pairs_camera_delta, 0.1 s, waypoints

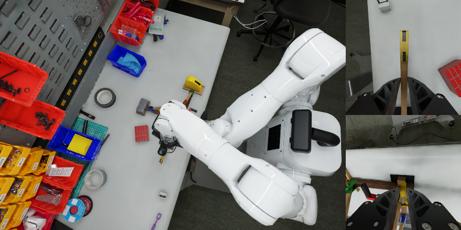R 97 53 898, -30 -3 95, -41 91 -10, 9. L -24 143 843, -5 46 89, -92 -37 15, 11. Camera 966, 0 -27 -96

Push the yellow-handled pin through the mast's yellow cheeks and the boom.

R: position x=-2 y=+8 z=+9 rotation rx=+0.1 ry=+0.0 rz=+0.0 grip=-9 | L: position x=+0 y=+0 z=+0 rotation rx=+0.1 ry=+0.0 rz=+0.0 grip=-11
